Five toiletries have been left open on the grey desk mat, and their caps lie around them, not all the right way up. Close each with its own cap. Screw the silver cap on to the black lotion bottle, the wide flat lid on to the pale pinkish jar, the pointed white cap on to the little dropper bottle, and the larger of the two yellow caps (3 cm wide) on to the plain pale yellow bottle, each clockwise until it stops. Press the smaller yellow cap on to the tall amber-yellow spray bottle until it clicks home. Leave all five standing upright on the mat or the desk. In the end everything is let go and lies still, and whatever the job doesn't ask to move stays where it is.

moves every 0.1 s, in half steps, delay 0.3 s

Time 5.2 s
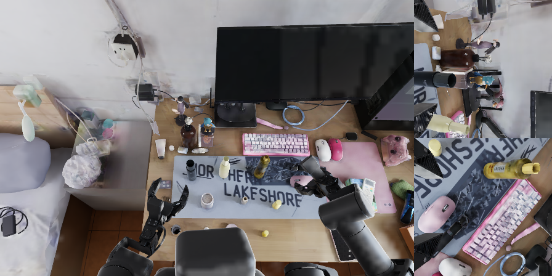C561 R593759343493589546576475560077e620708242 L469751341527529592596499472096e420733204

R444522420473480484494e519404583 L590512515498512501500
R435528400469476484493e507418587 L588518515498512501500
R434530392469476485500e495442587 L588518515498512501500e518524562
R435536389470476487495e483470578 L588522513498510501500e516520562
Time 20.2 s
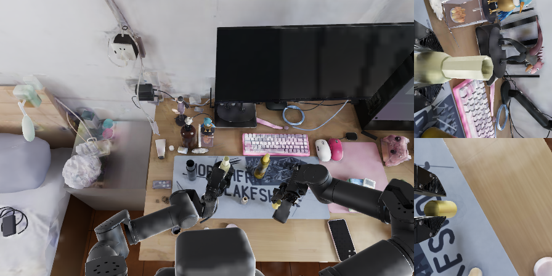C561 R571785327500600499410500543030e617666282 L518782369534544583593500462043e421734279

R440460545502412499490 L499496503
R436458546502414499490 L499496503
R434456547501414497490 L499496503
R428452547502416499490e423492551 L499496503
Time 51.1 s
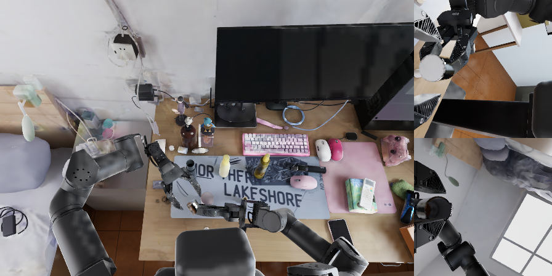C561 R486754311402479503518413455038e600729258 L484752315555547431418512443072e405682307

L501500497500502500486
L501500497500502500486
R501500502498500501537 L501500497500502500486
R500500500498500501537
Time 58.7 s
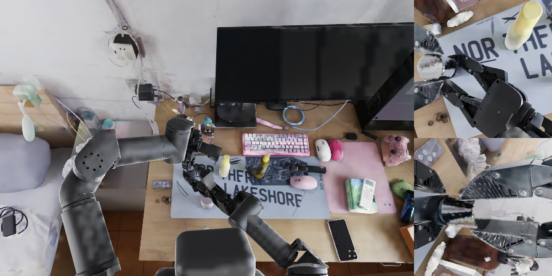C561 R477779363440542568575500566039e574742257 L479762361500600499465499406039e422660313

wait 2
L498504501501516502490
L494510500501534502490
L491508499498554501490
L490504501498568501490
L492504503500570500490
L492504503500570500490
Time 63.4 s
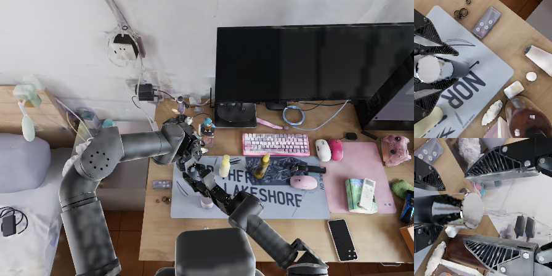C561 R477779363440542568575500566055e574742257 L479762360500600500575500566065e424653313

R523484475 L519480434502420499500e503508503
R544480457500498500500 L521494422500422500500e507538513
R558476448501496502500 L528502422499422498500
R577482449501494502496 L526506431497432497500
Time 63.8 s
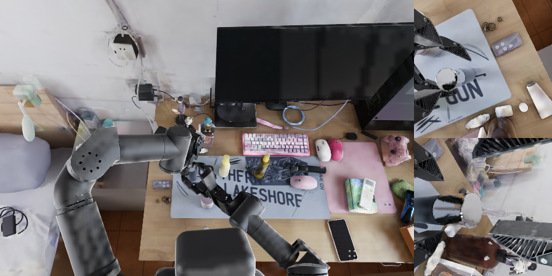C561 R478778362440542568575500566074e577742256 L480754353500600501536499593065e424649311

R589486451503492501500 L528508441497442497500
R599496456503492501493 L526512446497438497496e511500502
R597504457503490503495 L522516443497430499500e502466495
R600514458503490501494 L513520442501410504500e484462491
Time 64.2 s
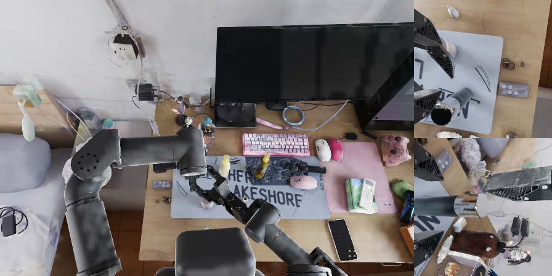C561 R491773352437540566572500569073e590737248 L483755340499600502483498599065e425659314

R600522458501492502500 L509526435502394506500e464480487
R600530458501492502495 L502534427498386507500e448502486
R597538457501490502500 L497540425494390508500
R595544456501490502500 L502544421494400506500
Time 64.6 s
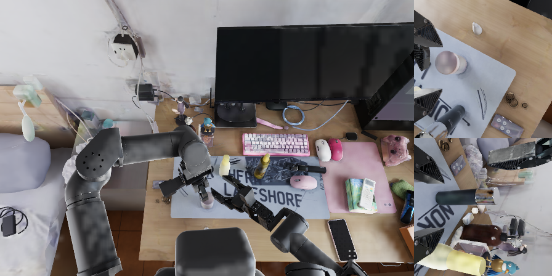C561 R510772344430535562567500575066e606726239 L490757329503600501446501584062e425660314

R595548456501492502500 L510544420497408503500e466560493
R591554457501490502500e499496473 L516544424496414501500e480572498
R555538476e493506481 L513530442496444499500
R554538479501498502500 L514532444497442499500
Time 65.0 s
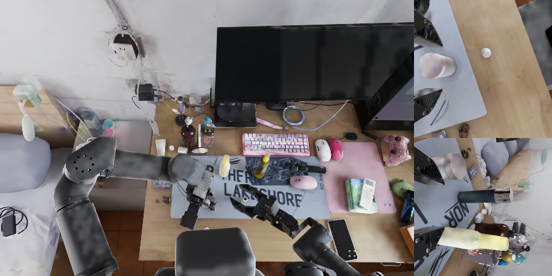C561 R528778336424532557560500580062e614717233 L492764318500600502404499527062e417663312

R556538472504492505500 L519542451499436498500
R566558470501494502500 L519552440496438499500
R535544490501496502500 L516548454496460499500
R511536502501498502500 L511540471497480499500
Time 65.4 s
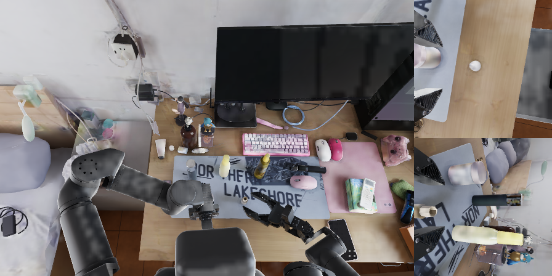C561 R540785329420529552554500584062e613718230 L494772309499600502402499478062e416674312

R498514507 L504522488499492498500
R499506504 L502508493
hold
hold
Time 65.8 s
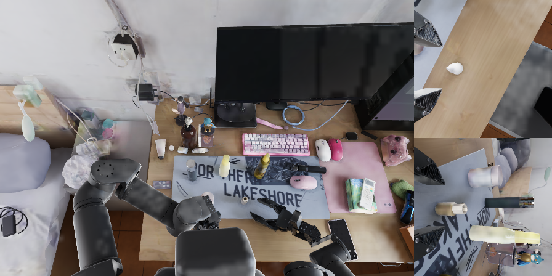C561 R547793326418528550552500586062e609723231 L496780301499600500411499454062e421686313

hold
R483508506 L500530500
R467514514 L501560502
R459514521 L497574497497498503500
R460512525 L497574497
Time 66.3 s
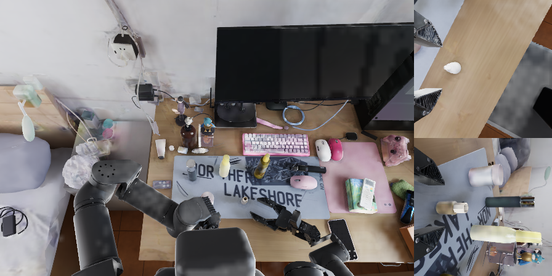C561 R546794327418528550551500586062e607724232 L497782301500600500412500453062e421687313

R468510522 L499560496
R474508518 L496548495
R485506512499500498460 L499532498500500500460
R490504508499500498460 L499522498500500500460
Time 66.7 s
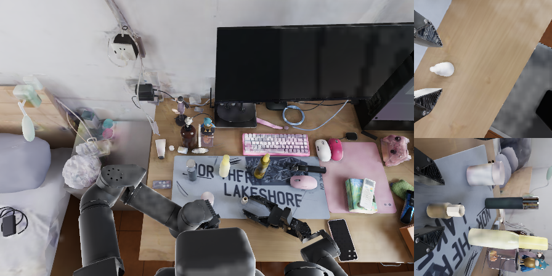C561 R539796330417527549551500586062e604728234 L497795302500600500412499452062e423694312

R495500504500500500460 L501510497500502500460
R498500501500500500475 L501502497500502500476e496510495
R498500501500500500486 L502500499500500500487e496510495
R500500500500500500486 L499502498498498501488
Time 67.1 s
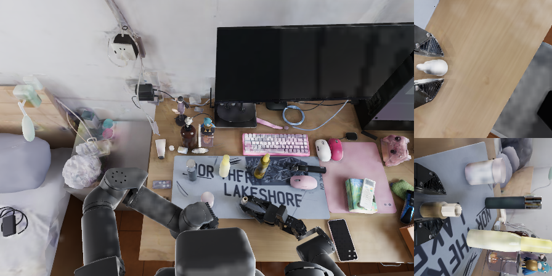C561 R536798332418528549551500586029e602729235 L496801301499600500412499452029e424697311

R485490488498500501486 L500482500500500500488
R471478478 L500464500500500500488
R445484454 L506438504500494500490
R428494434500496500490 L512424509500488500490
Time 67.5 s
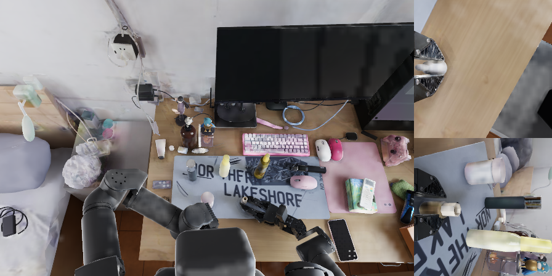C561 R535797332418528549551500586024e602729235 L496801301499600500412499453023e424698310

R411502417 L530420519501474497490
R407504416498496501490 L544422529501458497490
R412508421 L539442531501454497490
R425510431e468514458 L523460528501454497490
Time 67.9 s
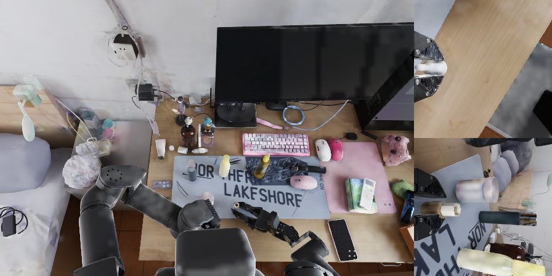C561 R524794323417528548550499587024e603727230 L497789302498600499416498446023e424694311

R447518453e466518470 L509496518499468498490
R468522471499500503490 L506520506499486498490
R490516489 L500520500
R497506497 L502506499
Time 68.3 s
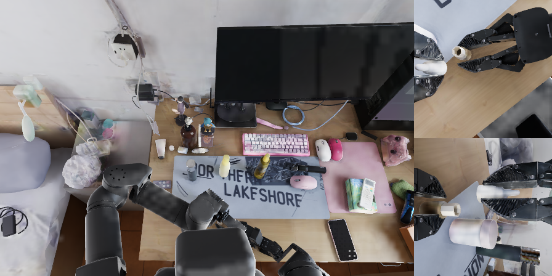C561 R507796309416528546548499588024e600729223 L502779308499600500437500423023e429696312

R500504500
R499504498
R499504498
R499504498
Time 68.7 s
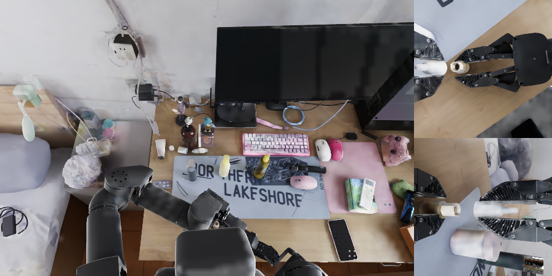C561 R505798307416527546548500588024e597730221 L503781308500600500440499420023e430698311

R499504498
R501504497
R502504499
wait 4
R502504499500500500504 L506504494
R502502499 L513508489
R502502499 L517516488
L513522489
L506520494
L501516496
L499516498
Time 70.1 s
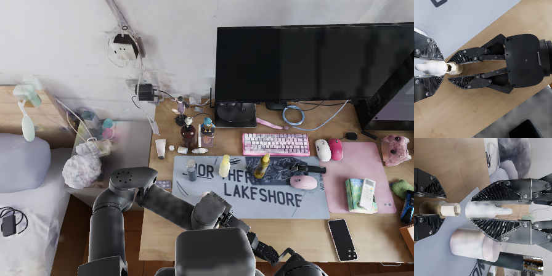C561 R505798307416527546548500588024e596731221 L505783307500600500440500420023e432700311

L499518498
L499522498
L497528499
L496518499e495518491
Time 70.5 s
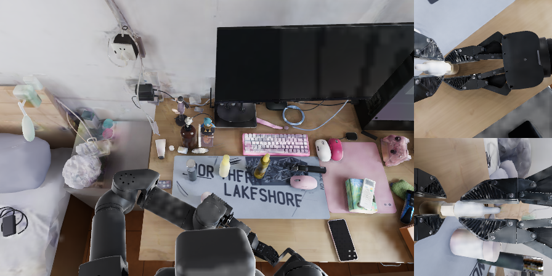C561 R505798307416527546548500588024e596731221 L506786306500600500440500420023e433702310

L496506499e494512494
L497504499
hold
hold
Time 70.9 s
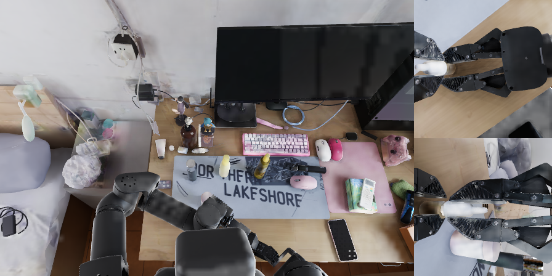C561 R505798307416527546548500588024e596731221 L506790306500600500440500420023e433705309

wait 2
L492504503499518503490
L489510506501534502490
L490506508501552502490
L490504508501564502490
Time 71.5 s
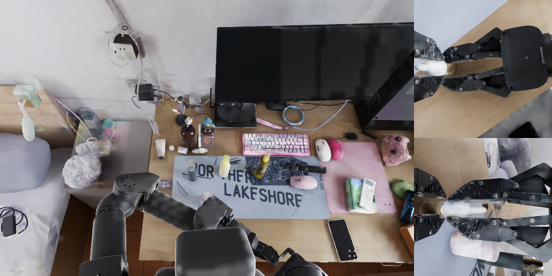C561 R505798307416527546548500588024e596731221 L506790306500600500438500422023e433705309

L491504510501568502490
L491504510501568502490
R500500500500500500490 L493504509503570501490
R500500500500500500504 L493502509503570501490e500474506
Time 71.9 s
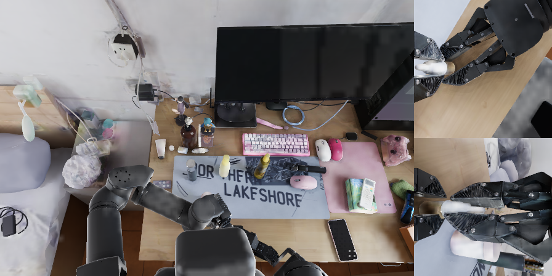C561 R505798307416527546548500588025e596731221 L506791306500600499412500453023e429697312

L493502509501568504490e506482506
R500500500500500500490 L496504508501566502490
L496504508501568502490
R500500500500500500504 L496502506501570502490
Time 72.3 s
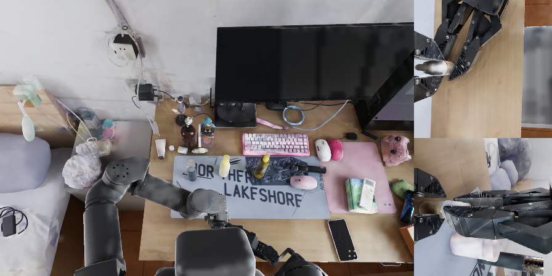C561 R505798307416527546548500588025e596731221 L507791306500600500400500504023e430689314

L498502505501570502490e531496504
R500500500500500500490 L499502504503568501490e528508501
L503504501500562500490
R500502500499500498504 L502502499500560500490
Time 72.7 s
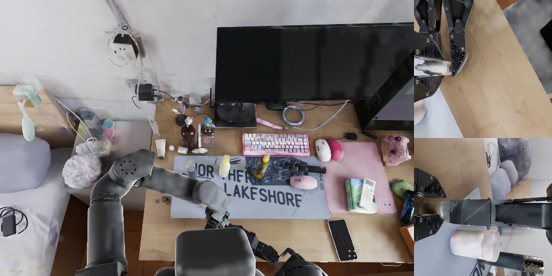C561 R505798307416527546548500588025e596731221 L507791306500600500415500553023e436683316

L500500500500550500490e523510498
R500500500500500500490 L500502500500542500490e511522496
L505502496499536498490
R499500498500500500504 L503500497500536500490
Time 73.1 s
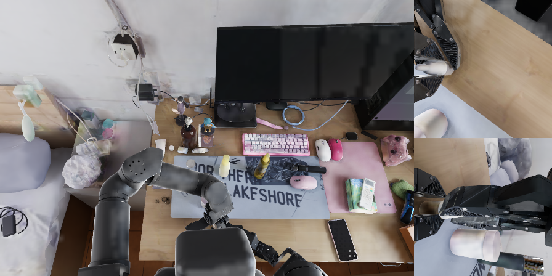C561 R504798307416528546548500588025e596731221 L507792306500600500448500585023e442683316

L501498497500544500490
R500500500500500500490 L501496496500550500490e514516497
L500496494501558502490e511520496
R501500497500500500504 L500498489498562501490
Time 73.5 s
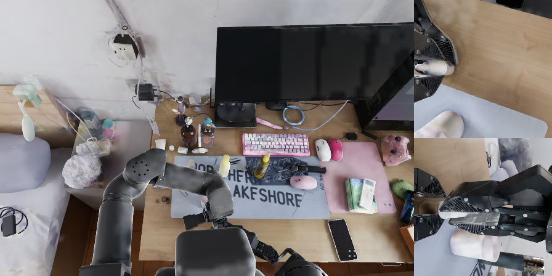C561 R504798307416528546548500588025e596731221 L507792306500600500474500597023e445685316

L495498491498568501490
R499500498500500500490 L489498493501572502490
L486500496501574504490
R500500500500500500504 L482502498499574504490e495466504
